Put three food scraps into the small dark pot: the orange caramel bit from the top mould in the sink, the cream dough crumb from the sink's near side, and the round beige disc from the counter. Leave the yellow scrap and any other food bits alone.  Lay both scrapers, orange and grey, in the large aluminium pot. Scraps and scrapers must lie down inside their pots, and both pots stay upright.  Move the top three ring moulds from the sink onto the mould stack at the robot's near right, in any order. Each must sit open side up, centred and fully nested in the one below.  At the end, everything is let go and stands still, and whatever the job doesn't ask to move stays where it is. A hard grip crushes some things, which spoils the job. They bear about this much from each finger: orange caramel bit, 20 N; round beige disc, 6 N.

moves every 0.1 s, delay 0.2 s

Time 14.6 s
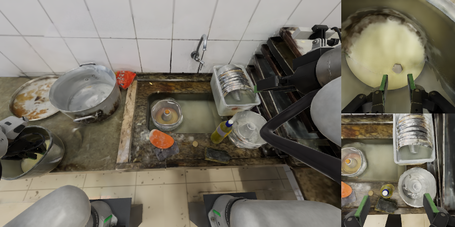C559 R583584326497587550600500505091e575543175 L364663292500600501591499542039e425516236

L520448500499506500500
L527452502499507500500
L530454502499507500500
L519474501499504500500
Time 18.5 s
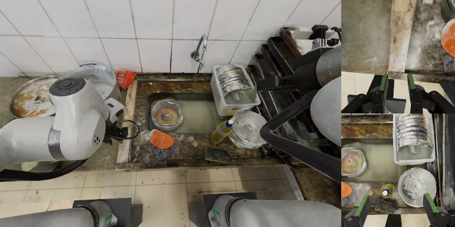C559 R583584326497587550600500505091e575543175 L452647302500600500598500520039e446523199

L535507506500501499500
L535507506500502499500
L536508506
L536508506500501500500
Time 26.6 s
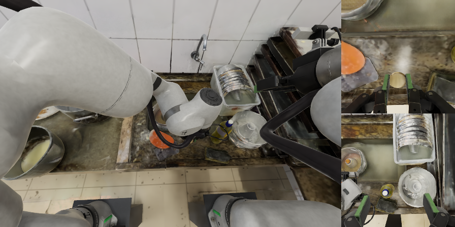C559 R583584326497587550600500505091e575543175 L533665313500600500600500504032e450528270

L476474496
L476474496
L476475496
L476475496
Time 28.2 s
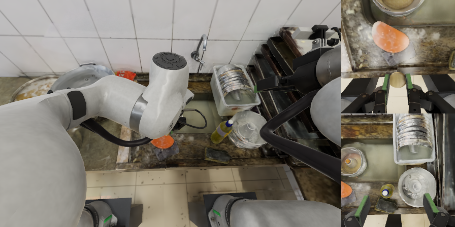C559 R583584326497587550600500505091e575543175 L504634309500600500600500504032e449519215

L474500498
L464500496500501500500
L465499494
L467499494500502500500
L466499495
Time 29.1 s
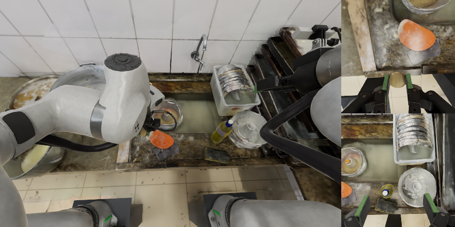C559 R583584326497587550600500505091e575543175 L479635308499600500600501502032e447522202

L465499494
L464499495
L463500495500501500500
L464500496500502500500
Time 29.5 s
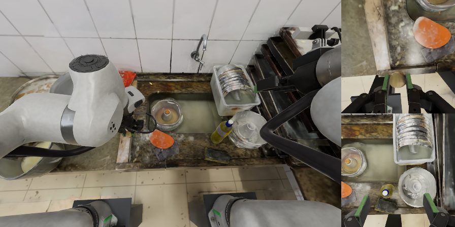C559 R583584326497587550600500505091e575543175 L464635306500600501600500500032e446524196

L465499495
L464499495
L464499495500502500500
L464500495
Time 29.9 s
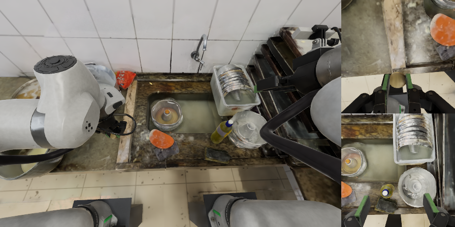C559 R583584326497587550600500505091e575543175 L449635305500600501600500499032e446526193

L465500495
L464500495499501500500
L464499495
L464499495500502500500
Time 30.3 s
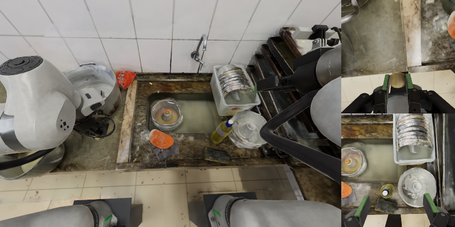C559 R583584326497587550600500505091e575543175 L435635303500600501600500497032e447527191

L465500495
L465501496
L465501496500502500500
L464500497
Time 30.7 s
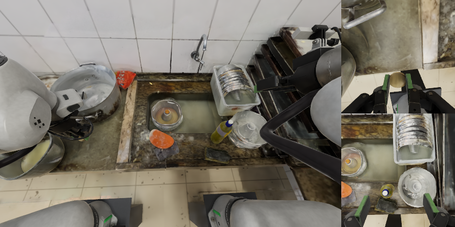C559 R583584326497587550600500505091e575543175 L420634302500600501600500496032e449526193

L464499497
L464500497
L465501496500502500500
L465500496
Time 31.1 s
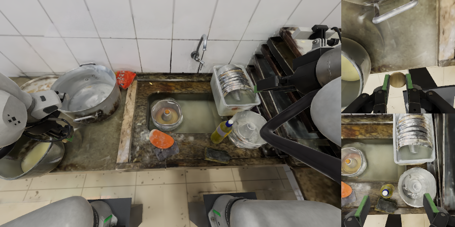C559 R583584326497587550600500505091e575543175 L405634300500600501600500494032e449524198

L464499496
L464500497499501500500
L464501497499502500500
L465501497
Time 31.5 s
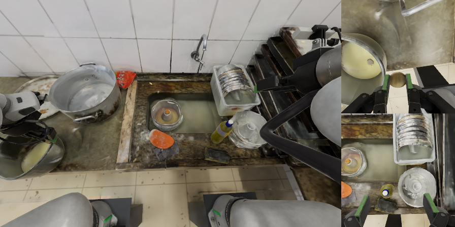C559 R583584326497587550600500505091e575543175 L390634299500600501600500493032e447521204

L464500496
L465504496500502500500
L465508497
L466510497
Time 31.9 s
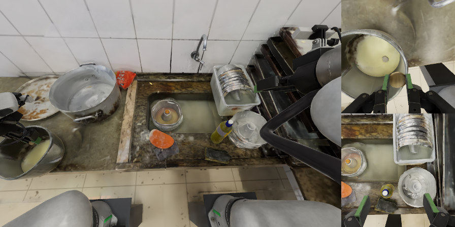C559 R583584326497587550600500505091e575543175 L376635297500600500600500491032e442518212

L470516497500501500500
L475523497
L478528497500501500500
L483530499
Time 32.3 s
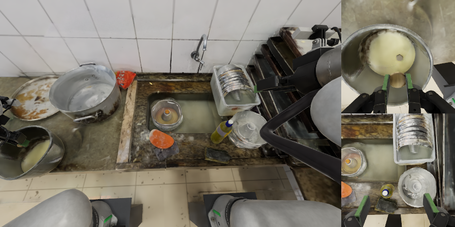C559 R583584326497587550600500505091e575543175 L363640296500600500599500489032e434516221

L490532500
L494535501
L497535500
L499533500
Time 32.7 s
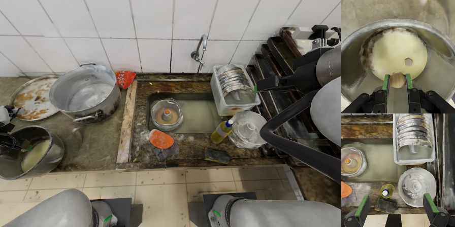C559 R583584326497587550600500505091e575543175 L357653296500600500599500489032e425516233

L501528501
L499516501
L499512500
L499512500
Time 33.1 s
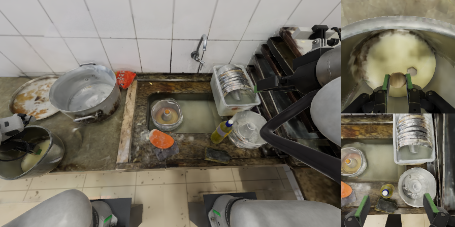C559 R583584326497587550600500505091e575543175 L356666296500600500599500489032e418518243

L500516500
L500513501
L500508501
L499507501
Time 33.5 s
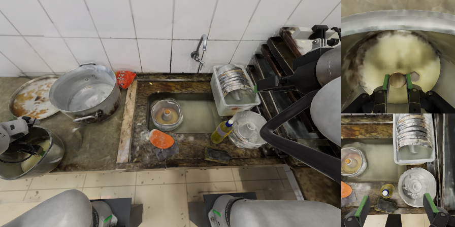C559 R583584326497587550600500505091e575543175 L356672295500600500599500489032e414519248

L499508501
L499508501
L500507500
L500505500
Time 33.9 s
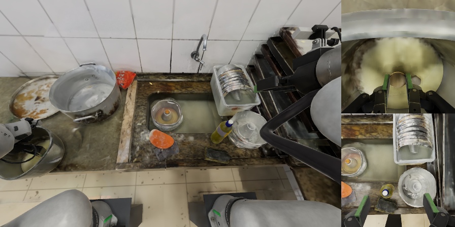C559 R583584326497587550600500505091e575543175 L356675296500600500599500489032e413521250

L500503500
hold
hold
hold
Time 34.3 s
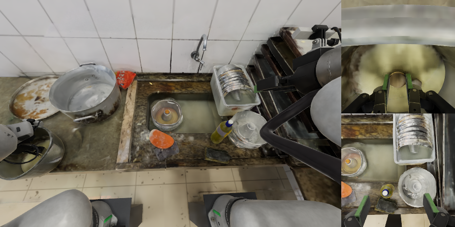C559 R583584326497587550600500505091e575543175 L356676296500600500599500489032e412521252

L499500500500501500512
L499499500500501500512
L500492500500500500508
L500485500
L501470499
